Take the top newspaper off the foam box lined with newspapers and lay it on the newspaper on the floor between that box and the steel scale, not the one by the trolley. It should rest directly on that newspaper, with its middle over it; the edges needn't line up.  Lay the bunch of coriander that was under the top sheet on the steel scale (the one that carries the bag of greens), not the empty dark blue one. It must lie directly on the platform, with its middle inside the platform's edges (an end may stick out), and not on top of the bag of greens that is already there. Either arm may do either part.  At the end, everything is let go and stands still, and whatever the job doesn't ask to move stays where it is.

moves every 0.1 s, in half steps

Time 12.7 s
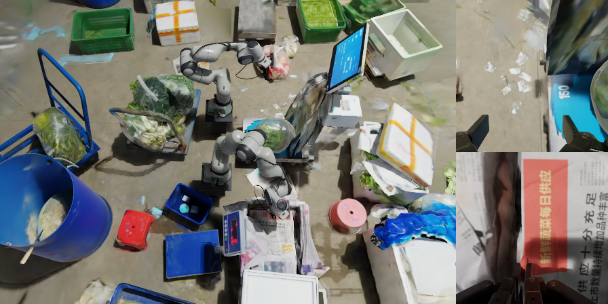C563 R584999402497599516500516401009e535875457 L584941638544590501495504400088e435889625

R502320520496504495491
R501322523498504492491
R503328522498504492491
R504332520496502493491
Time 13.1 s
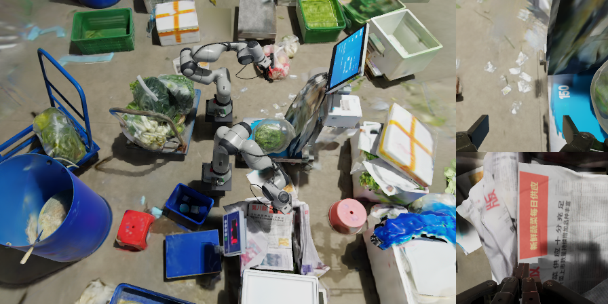C563 R583999404497599514499514401001e512865460 L584941638544590501495504400088e435889625

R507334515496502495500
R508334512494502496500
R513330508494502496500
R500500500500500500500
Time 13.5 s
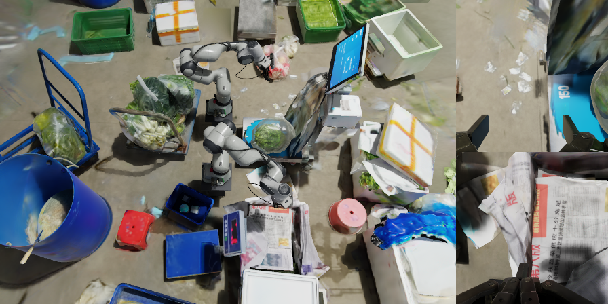C563 R581976406499599513499513401000e493862461 L584941638544590501495504400088e435889625

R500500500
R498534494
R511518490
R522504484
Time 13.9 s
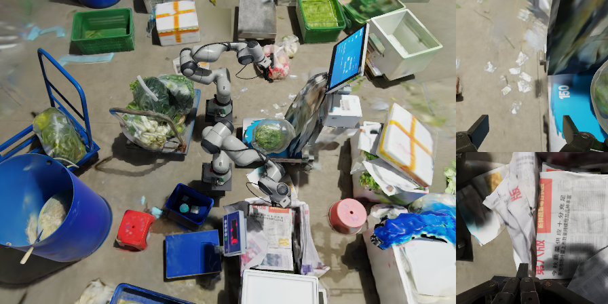C563 R578978408498599515498515401000e490862461 L584941638544590501495504400088e435889625

R524502484
R524502484
R528528476
R530556469
R531582465499498498500
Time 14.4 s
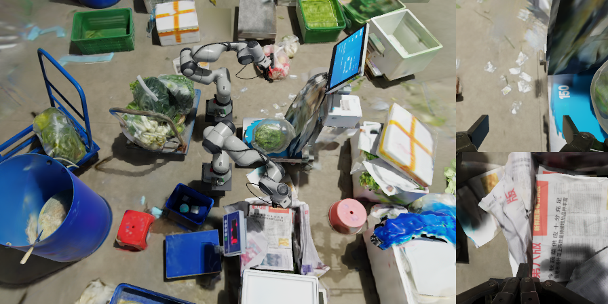C563 R580981406498599513499513401000e494863461 L584941638544590501495504400088e435889625

R529600466
R525602467
R524602469
R525600473501500497500
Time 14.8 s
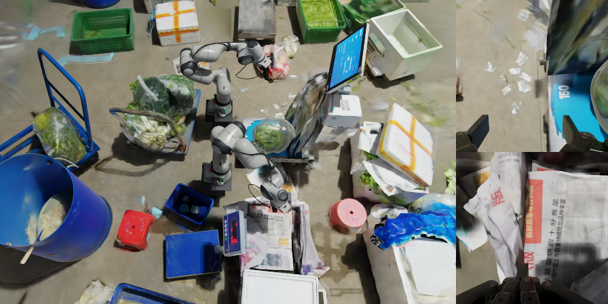C563 R581996403498599514499514401000e508864460 L584941638544590501495504400088e435889625

R527594472
R524594476
R522594476501500496500
R523590480
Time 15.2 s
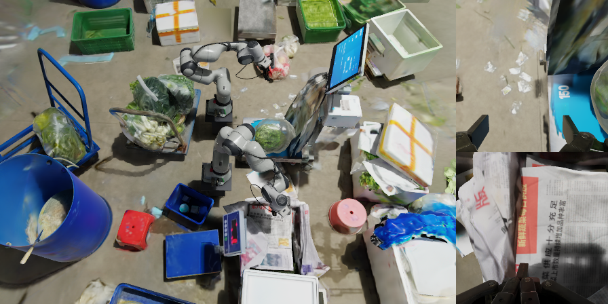C563 R583999401499599515499515401000e521868459 L584941638544590501495504400088e435889625

R519568481
R518558486
R519548488
R520544491
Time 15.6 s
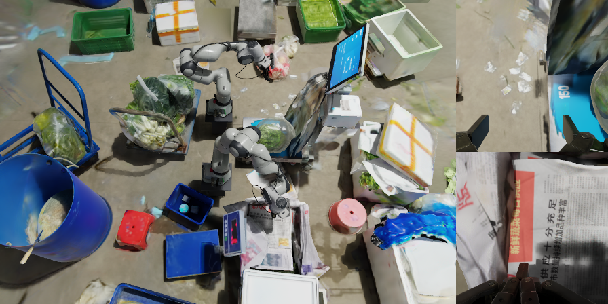C563 R583999401498599515499515401000e529871459 L584941638544590501495504400088e435889625

R518540492
R518536490
R516532491
R516528491
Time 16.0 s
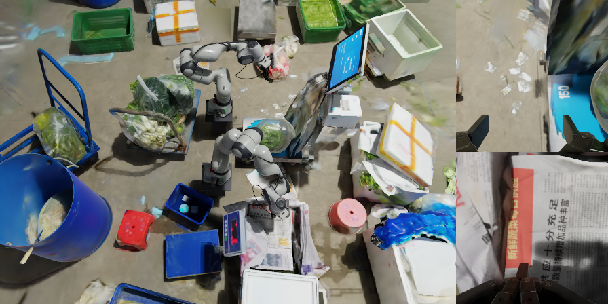C563 R583999401498599515499515401000e533873458 L584941638544590501495504400088e435889625

R516526491
R516526491
R516524491
R516518491
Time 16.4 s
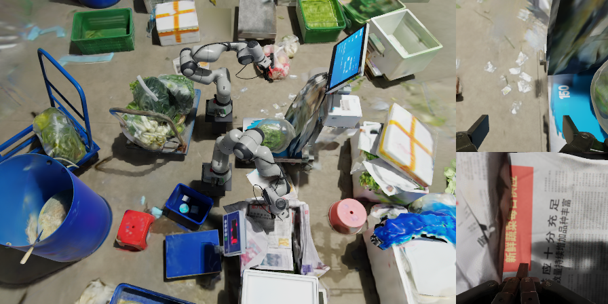C563 R583999401498599515499515401000e535875457 L584941638544590501495504400088e435889625

R515514489
R517510488
R518508490
R516506491
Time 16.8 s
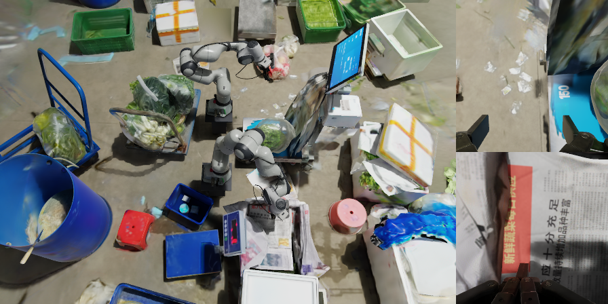C563 R583999401498599515499515401000e536875457 L584941638544590501495504400088e435889625

R516508491
R511508490
R506506494
R503504497
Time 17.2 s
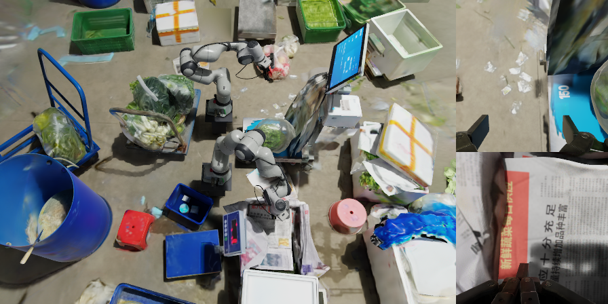C563 R585999400500599515499515401000e537876457 L584941638544590501495504400088e435889625

hold
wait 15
R497502503
R493508504503500501500
R489514506
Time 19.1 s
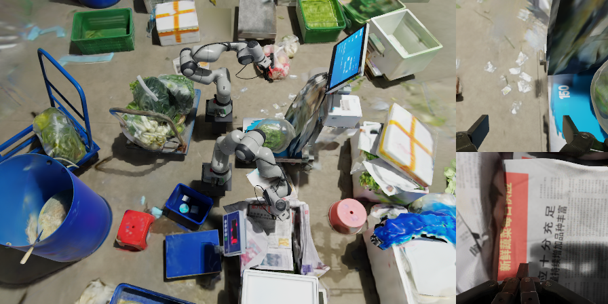C563 R585999400501599515499515401000e537876456 L584941638544590501495504400088e435889625

R485518507504502501500
R482522508
R481526506
R481528506505500503500
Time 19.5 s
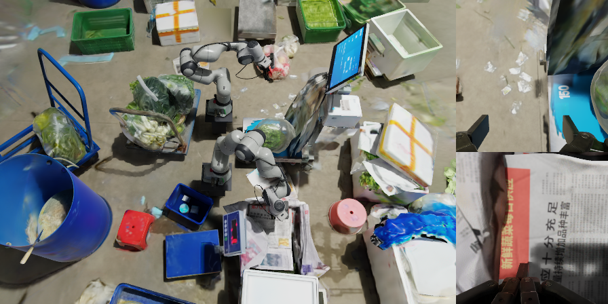C563 R584999401501599517498517401000e537876456 L584941638544590501495504400088e435889625

R486532502
R491534499
R492538496
R496540493
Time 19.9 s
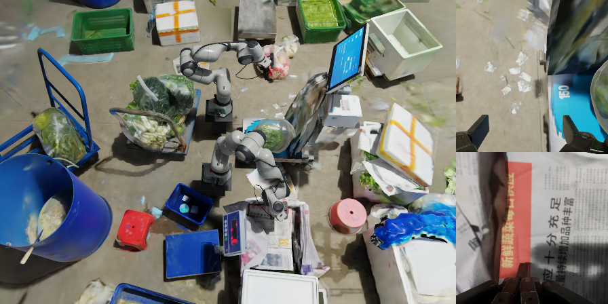C563 R583999402501598518498518402000e538877455 L584941638544590501495504400088e435889625

R497540490
R499540490
R500540487
R502534487
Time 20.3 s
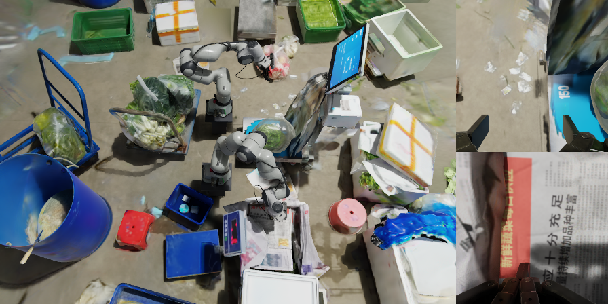C563 R582999402501598518498518402000e540878454 L584941638544590501495504400088e435889625

R504534486
R504536486
R504538486
R502540487
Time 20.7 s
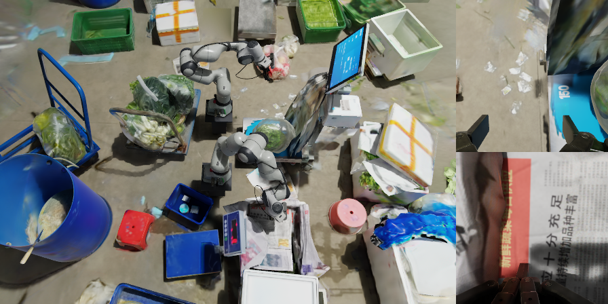C563 R582999401501598518498518402000e541880454 L584941638544590501495504400088e435889625

R501542485
R501542485
R502542487
R502536487
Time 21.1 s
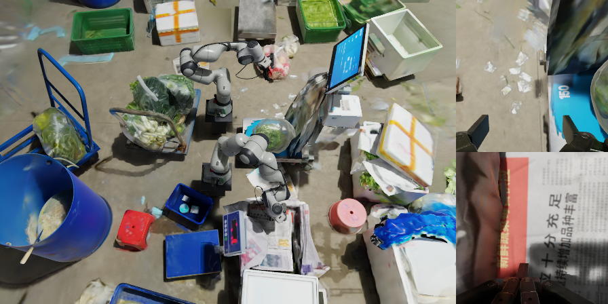C563 R582999401501598518498518402000e543882452 L584941638544590501495504400088e435889625

R503530489
R503524491
R500500500500500500500
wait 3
R501500496
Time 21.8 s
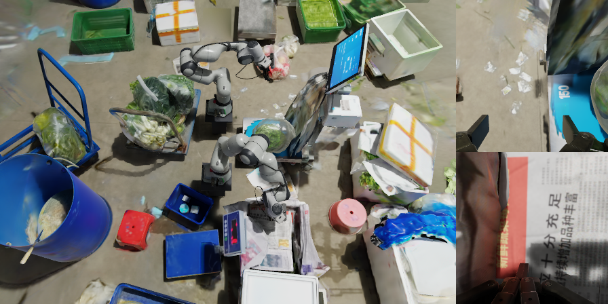C563 R582999401501598518498518402000e543882452 L584941638544590501495504400088e435889625

R501500491
R502500480
R502500472
R502502466
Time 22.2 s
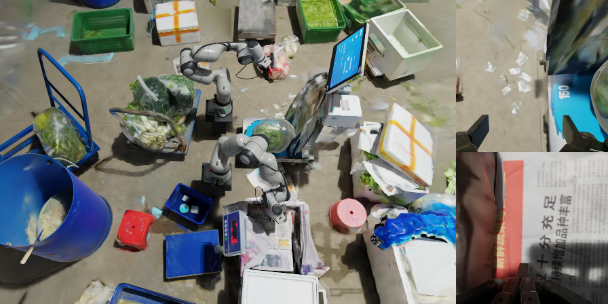C563 R583999398502598517498517402000e543882451 L584941638544590501495504400088e435889625

R499506465
R497510472
R496514476
R498518482504498505500
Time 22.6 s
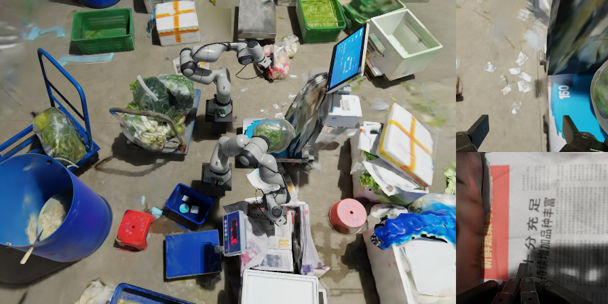C563 R583999394503599516497516401000e543883450 L584941638544590501495504400088e435889625

R498518482504498505500
R498518488504496505500
R498516488504496505500
R496514489506496504500
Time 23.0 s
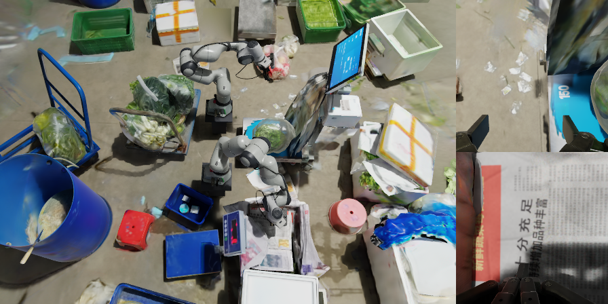C563 R583999392503599516497516401000e544884449 L584941638544590501495504400088e435889625

R498512492506498504500
R496512495506498504500
R496512499503498503500
R496512501503498503500
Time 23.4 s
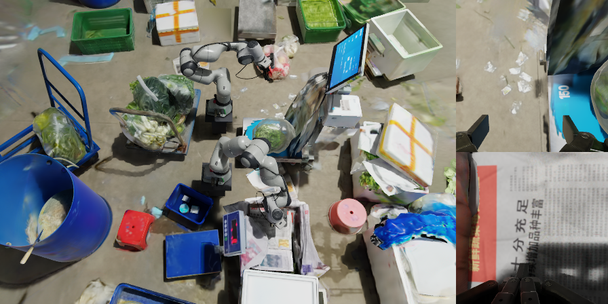C563 R583999391503599517497517401000e545885448 L584941638544590501495504400088e435889625

R500500500500500500500
hold
hold
hold
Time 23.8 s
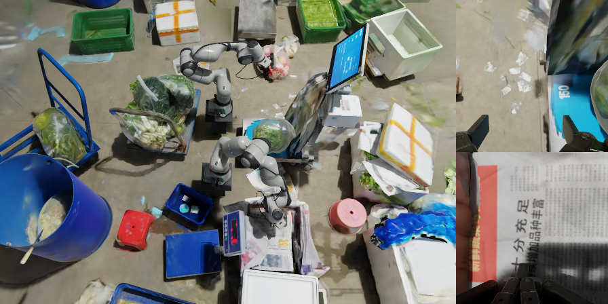C563 R583999391503599517497517401000e545885448 L584941638544590501495504400088e435889625

hold
hold
hold
hold
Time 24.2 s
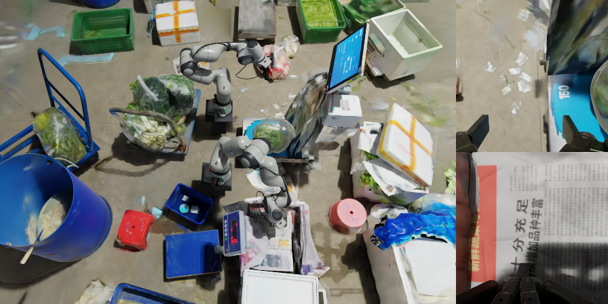C563 R583999391503599517497517401000e545885448 L584941638544590501495504400088e435889625

hold
hold
hold
hold
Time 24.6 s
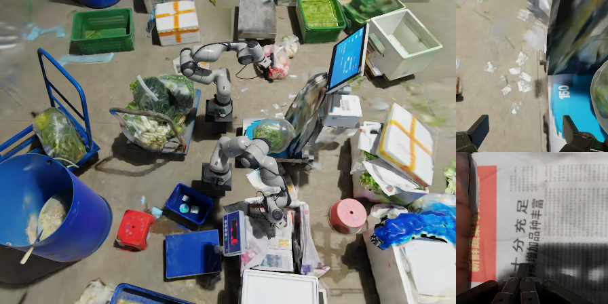C563 R583999391503599517497517401000e545885448 L584941638544590501495504400088e435889625

hold
hold
hold
hold
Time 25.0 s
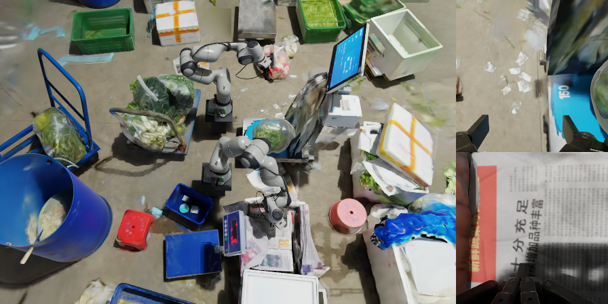C563 R583999391503599517497517401000e545885448 L584941638544590501495504400088e435889625

hold
hold
hold
hold
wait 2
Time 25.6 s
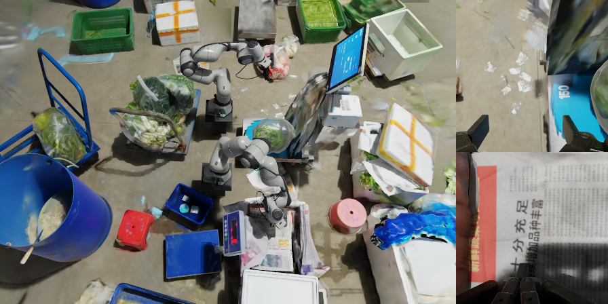C563 R583999391503599517497517401000e545885448 L584941638544590501495504400088e435889625

R499504503
R499504503
R499504503
R498504501
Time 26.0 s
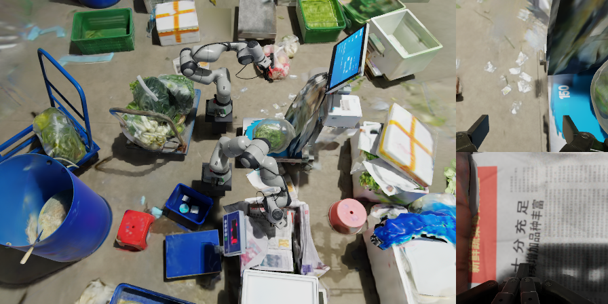C563 R584999391503599517497517401000e545885448 L584941638544590501495504400088e435889625

R498504501
R498504501
R498504501
hold
R499536504
R499542503
R499544496
R499538490
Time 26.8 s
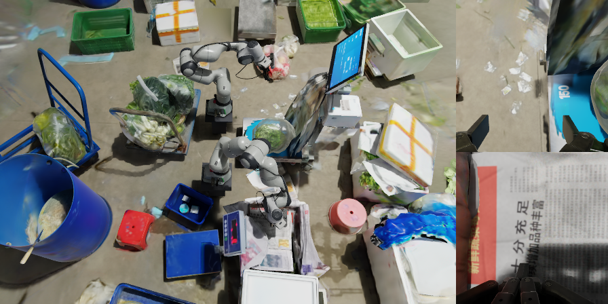C563 R584999391504599517497517401000e545885447 L584941638544590501495504400088e435889625

R500536481
R500532473
R500530462
R500530456
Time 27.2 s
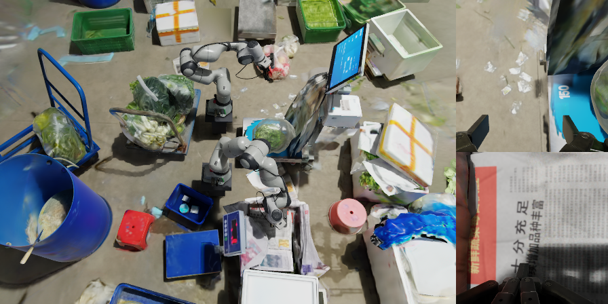C563 R584999390504598517497517402000e545886446 L584941638544590501495504400088e435889625

R499530456
R497532459
R497532463
R496532468
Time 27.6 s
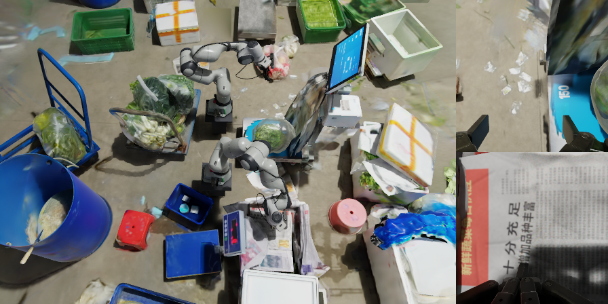C563 R584999387504598517496517402000e545887445 L584941638544590501495504400088e435889625

R497532463
R497534463
R495534466
R495534470
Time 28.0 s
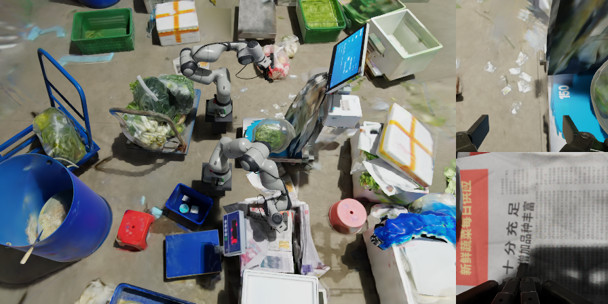C563 R585999385505598517496517402000e545887444 L584941638544590501495504400088e435889625

R494536475
R495536477
R500500500500500500500
hold
R500498500
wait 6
R500502500
R499504496
R500506494
R500510485
R498512480
R498516473
R498518467
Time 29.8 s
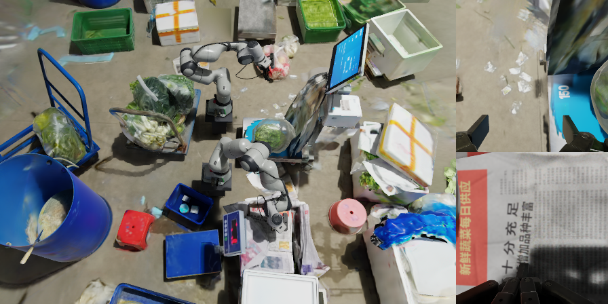C563 R585999384505598517496517402000e545888443 L584941638544590501495504400088e435889625

R499524465
R499528465
R499530465
R499532465
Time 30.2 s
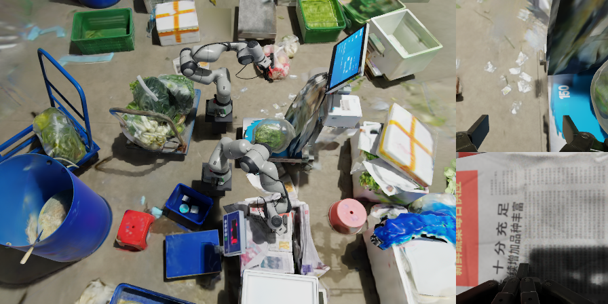C563 R585999381506598517495517402000e545889441 L584941638544590501495504400088e435889625

R498534467
R498536467
R497536465
R496538468
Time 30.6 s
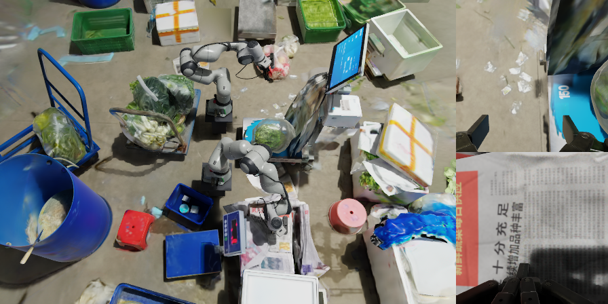C563 R585999379506598518495518402000e545890440 L584941638544590501495504400088e435889625

R495540466
R495540464
R493540466
R494540468
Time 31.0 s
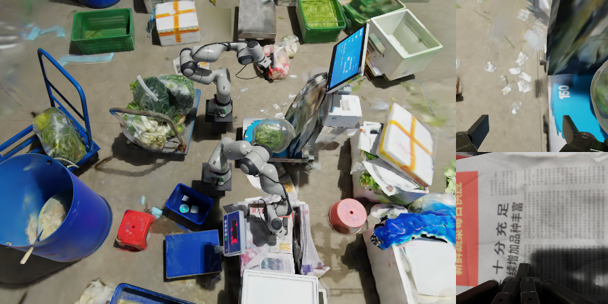C563 R585999378507598518495519402000e545890439 L584941638544590501495504400088e435889625

R493542471
R493542473
R500500500500500500500
hold
R500498500
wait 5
R499498498
R499502496
R498506492
R498508486
R497512478
R497514470
R495518464
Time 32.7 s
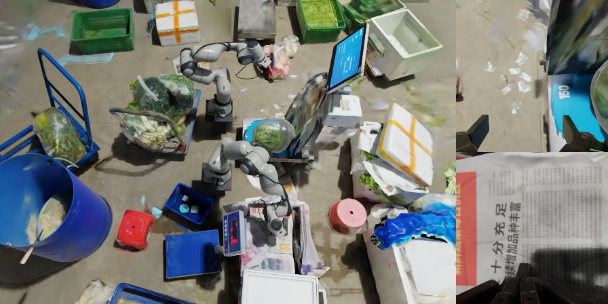C563 R585999376507598518494518402000e545891439 L584941638544590501495504400088e435889625

R496524461
R498528463
R498532467
R499534471
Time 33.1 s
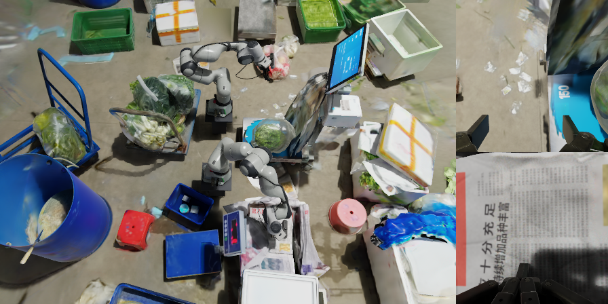C563 R585999373508598518494519402000e545892437 L584941638544590501495504400088e435889625

R497534470
R495536466
R495538466
R495538464
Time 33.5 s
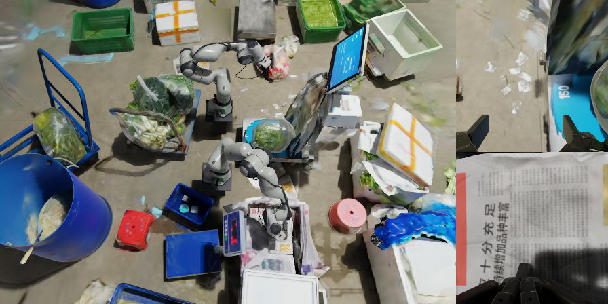C563 R585999372508598519494519402000e545893436 L584941638544590501495504400088e435889625

R493538465
R493538466
R493540471
R491540473
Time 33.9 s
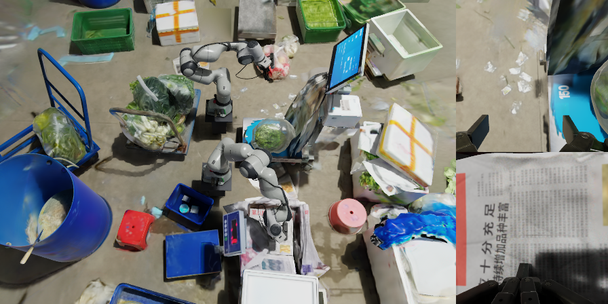C563 R585999371509598519494520402000e545893435 L584941638544590501495504400088e435889625

R492540475
R500500500500500500500
hold
R500498500
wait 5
R501474502500500500514
R501450504
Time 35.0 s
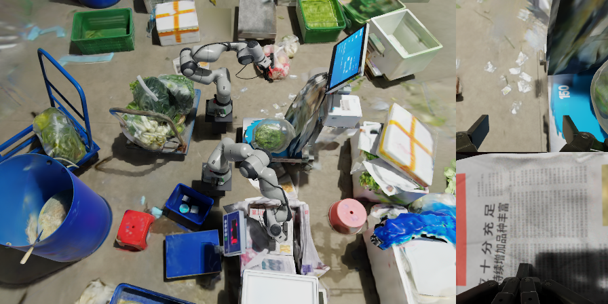C563 R585999370509598519494520402000e545893435 L584941638544590501495504400088e435889625

R500422527501500502511
R498398553499502504500
R495410588502504508505
R490430612503504510508
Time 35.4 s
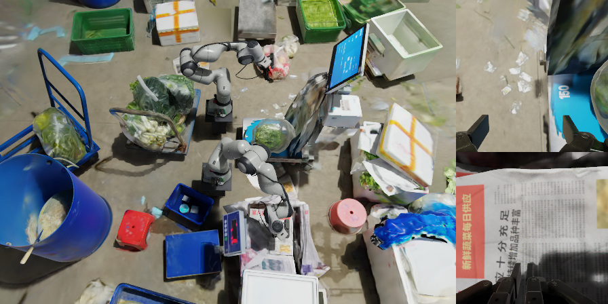C563 R587999374509598517494518402015e542887440 L584941638544590501495504400088e435889625

R485454618503504510508
R481474609501504510508
R479482591499504509507
R480486574499504509507
